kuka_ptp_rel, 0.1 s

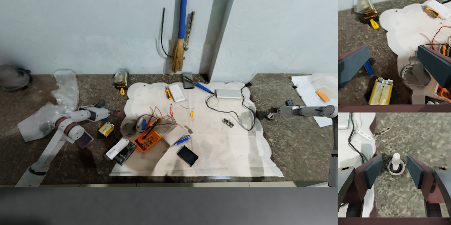R joints 108 -63 -75 -83 29 73 -14, 616 -586 72, 57 -4 -82, -6 -100 0, 44. L joints -84 -76 119 -126 2 70 -14, 592 282 132, 66 -24 -71, -34 -94 0, 78. Torso joints 610. Base. Head 0 56. Camera 116 1 806, 55 0 -83, 0 -100 0

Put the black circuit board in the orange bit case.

R: PTP_REL {A1 0.27, A2 0.19, A3 0.04, A4 -0.35, A5 0.00, A6 0.91, A7 0.17}
R: GRIP(78.2)
L: GRIP(77.5)
